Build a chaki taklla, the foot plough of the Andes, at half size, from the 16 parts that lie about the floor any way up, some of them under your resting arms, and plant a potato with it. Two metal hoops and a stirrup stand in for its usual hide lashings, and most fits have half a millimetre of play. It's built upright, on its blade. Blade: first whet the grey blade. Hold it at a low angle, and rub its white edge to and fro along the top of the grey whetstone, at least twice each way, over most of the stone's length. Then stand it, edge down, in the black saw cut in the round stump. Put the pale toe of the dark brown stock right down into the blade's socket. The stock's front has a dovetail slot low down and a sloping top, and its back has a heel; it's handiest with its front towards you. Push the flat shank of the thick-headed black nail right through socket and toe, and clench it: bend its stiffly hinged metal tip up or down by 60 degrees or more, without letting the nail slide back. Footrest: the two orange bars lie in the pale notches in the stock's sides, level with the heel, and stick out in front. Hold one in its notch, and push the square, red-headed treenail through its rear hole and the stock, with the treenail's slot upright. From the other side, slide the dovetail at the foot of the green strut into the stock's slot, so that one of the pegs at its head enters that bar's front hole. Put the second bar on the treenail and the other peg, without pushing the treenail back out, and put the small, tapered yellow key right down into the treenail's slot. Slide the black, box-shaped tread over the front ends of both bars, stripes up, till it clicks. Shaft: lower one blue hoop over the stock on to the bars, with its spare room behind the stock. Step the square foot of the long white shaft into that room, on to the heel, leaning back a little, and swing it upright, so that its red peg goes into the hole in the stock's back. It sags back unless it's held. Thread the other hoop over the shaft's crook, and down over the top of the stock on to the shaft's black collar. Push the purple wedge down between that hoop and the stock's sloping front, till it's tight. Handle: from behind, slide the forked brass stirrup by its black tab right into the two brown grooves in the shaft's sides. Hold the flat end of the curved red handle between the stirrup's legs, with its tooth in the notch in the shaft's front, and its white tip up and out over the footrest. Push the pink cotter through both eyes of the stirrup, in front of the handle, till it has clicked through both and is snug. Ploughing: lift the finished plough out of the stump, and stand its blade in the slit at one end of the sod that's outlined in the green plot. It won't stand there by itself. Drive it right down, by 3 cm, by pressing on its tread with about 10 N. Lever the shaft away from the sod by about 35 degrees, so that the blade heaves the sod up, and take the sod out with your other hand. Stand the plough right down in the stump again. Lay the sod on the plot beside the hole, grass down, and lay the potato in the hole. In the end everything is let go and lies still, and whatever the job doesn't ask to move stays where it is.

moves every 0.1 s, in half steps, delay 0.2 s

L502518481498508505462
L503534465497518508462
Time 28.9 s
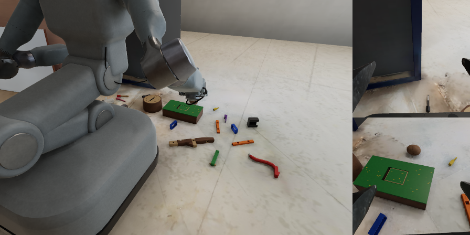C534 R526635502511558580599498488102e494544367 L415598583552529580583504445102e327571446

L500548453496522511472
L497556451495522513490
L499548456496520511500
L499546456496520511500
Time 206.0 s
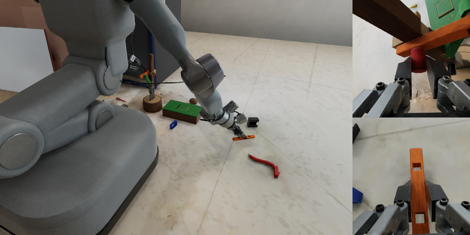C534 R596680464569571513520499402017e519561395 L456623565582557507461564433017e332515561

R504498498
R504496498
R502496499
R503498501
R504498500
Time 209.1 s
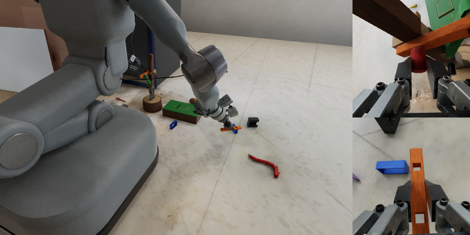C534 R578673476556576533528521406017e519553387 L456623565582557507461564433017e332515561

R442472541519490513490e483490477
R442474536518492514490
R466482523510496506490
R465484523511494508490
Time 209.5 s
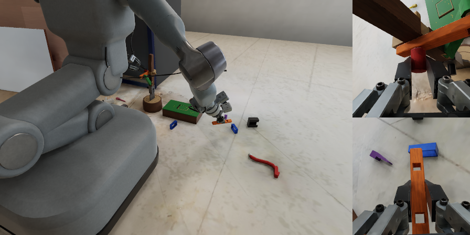C534 R566668485546576547531535412017e517550383 L456623565582557507461564433017e332515561

R452478534517492512490
R445472537517492512490
R468484522510496506490
R465484523511494508490
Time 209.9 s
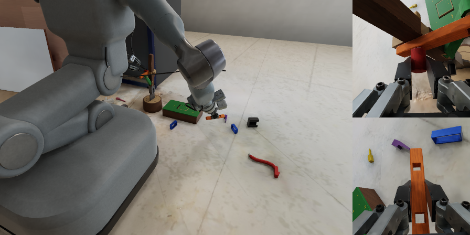C534 R557664491538574556532546417017e516548381 L456623565582557507461564433017e332515561

R451478532517492512490
R443474538519492513490
R442474536517492512490
R442474536517492512490
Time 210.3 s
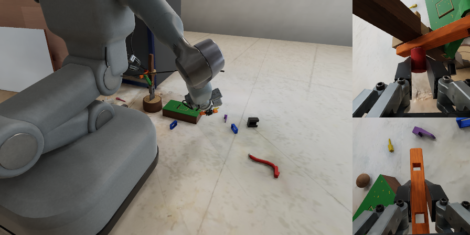C534 R548659497530570565532557424017e514547379 L456623565582557507461564433017e332515561

R441474539518490514490e480512494
R464488522511494508490e484510494
R470484521511496508490
R453476531516494510490
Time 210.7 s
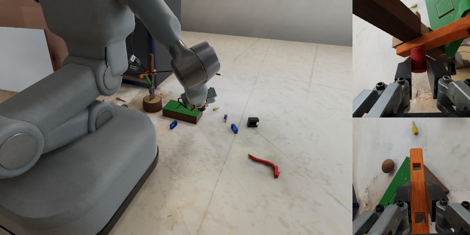C534 R536655504519564574531568433017e512549378 L456623565582557507461564433017e332515561

R441474539518492514490
R463486524511494508490
R467484524510494506490
R451478532516492510490
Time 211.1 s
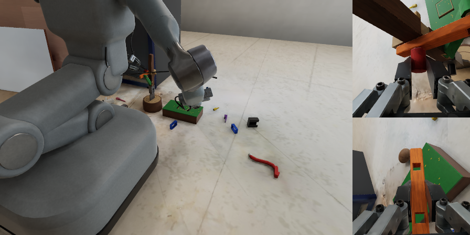C534 R527651510512558581528576442017e510550378 L456623565582557507461564433017e332515561

R438474538518492514490
R466488521511496508490
R466486523511494508490
R453480531514492511490
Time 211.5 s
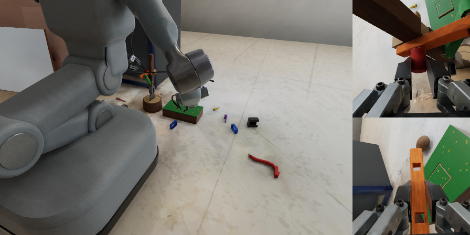C534 R518646516504550587525583451017e508553379 L456623565582557507461564433017e332515561

R443476538518492514490e476530511
R443478538518492514490e475534512
R445478537518492514490
R443476538518492514490
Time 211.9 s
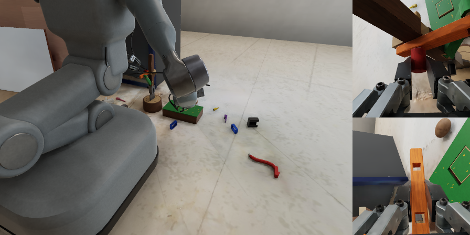C534 R508641523495540592520590462017e505557381 L456623565582557507461564433017e332515561

R466488521510494506490
R466488521510494506490
R455480530516492510490
R441476539518492514490
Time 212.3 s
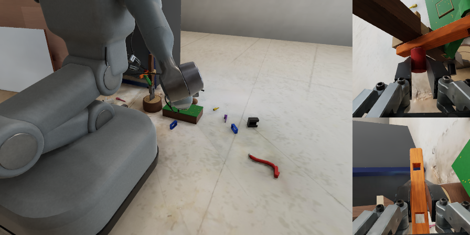C534 R498637529488530595515595472017e502563384 L456623565582557507461564433017e332515561

R466490523510496506490
R466488521511494508490
R452482529514492511490
R443478538517492512490
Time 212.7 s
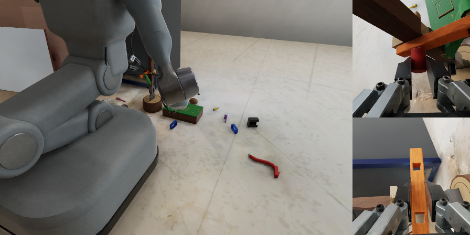C534 R489633535481519596509598482017e500568388 L456623565582557507461564433017e332515561

R465488523511494508490
R471492518507496506490
R467490520509496505490e479522517
R462488522510496506490
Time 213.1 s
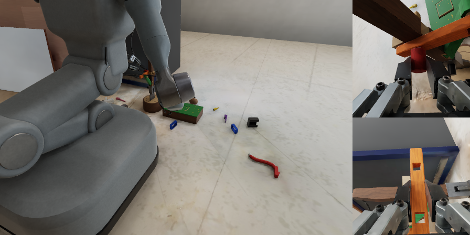C534 R480629541476508597502600492017e497573392 L456623565582557507461564433017e332515561

R473494517507496506490
R477494513504496505490
R483498510
R485498509
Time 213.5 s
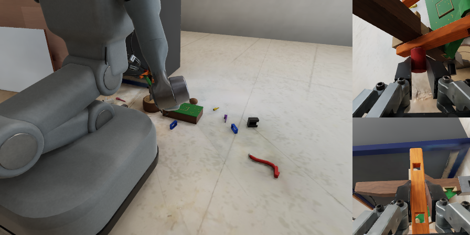C534 R474626545473502596498600498017e494576395 L456623565582557507461564433017e332515561

R486500509
R486500509
R485498509503500501490
R485498509
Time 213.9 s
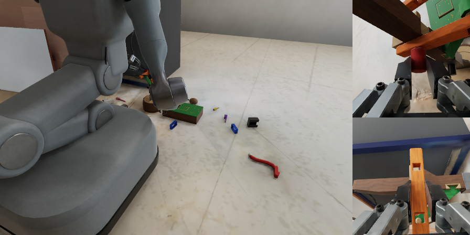C534 R471626546473501596497600498017e493578397 L456623565582557507461564433017e332515561

R491500504
hold
hold
hold
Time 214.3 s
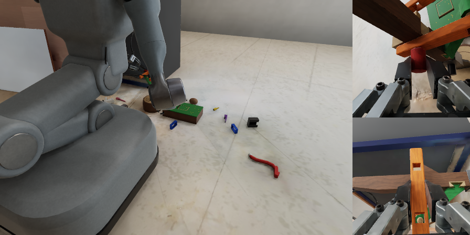C534 R469626548473500596497600499017e492579398 L456623565582557507461564433017e332515561

hold
L500500500506500499490
L500498500515502499490
L499500498509502500490
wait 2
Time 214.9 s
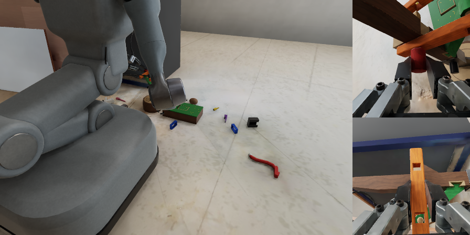C534 R469626548473500596497600499017e492579398 L456623565582556509461567437017e332515561

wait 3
R495500503
R492500506504502498490
R490500507
R492500506
